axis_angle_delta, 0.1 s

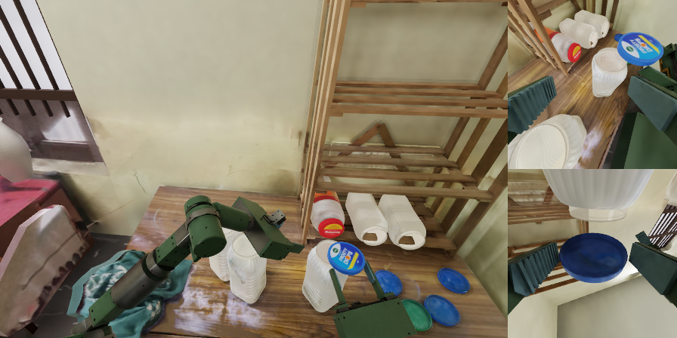R 493 -238 256, 92 21 33, -21 98 -2, 84. L 558 -85 312, 35 -66 -66, -88 -47 1, 86. Base. Camera 133 1 806, 83 0 -56, 0 -100 -1

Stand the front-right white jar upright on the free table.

right position: 0.2 0.1 -0.1; gripper: 7.4
left position: -0.1 0.2 0.0; rotation: -0.01 1.00 -0.01 0.1; gripper: 8.6
base: 0.0 0.0 0.0
